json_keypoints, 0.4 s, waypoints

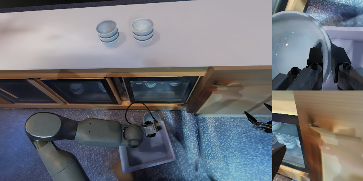R 419 -450 678, 89 38 -25, 39 -92 0, 101. L 388 -15 419, 38 -38 -84, -90 -36 -25, 9. Camera 151 15 1329, 48 11 -87, 5 -99 -9
{"right": {"points": [312.6, -496.1, 708.4, 395.5, -394.7, 678.0, 443.4, -506.2, 678.4]}, "left": {"points": [342.4, 30.0, 520.3, 374.9, -20.7, 415.5, 401.4, -10.2, 422.7]}}

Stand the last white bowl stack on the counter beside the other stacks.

{"left": {"points": [373.7, 64.0, 671.3, 411.3, 13.4, 568.7, 429.4, 20.4, 573.8]}}
